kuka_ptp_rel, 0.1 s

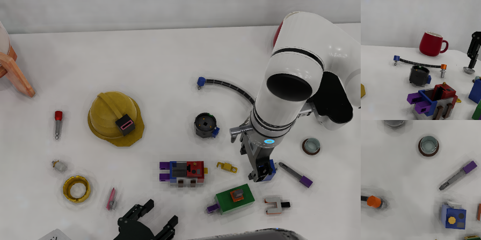R joints 59 93 -132 -81 66 86 145, 319 -134 95, 0 0 -100, -99 -12 0, 43. L joints 24 -120 117 66 -124 -44 121, 253 40 50, 62 -71 -34, -66 -70 26, 51. Camera 98 21 775, 43 -5 -90, -12 -99 0

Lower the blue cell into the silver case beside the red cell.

R: PTP_REL {A1 -0.66, A2 -0.33, A3 0.31, A4 -0.47, A5 -0.18, A6 0.12, A7 1.52}
R: GRIP(43.0)
L: GRIP(52.1)
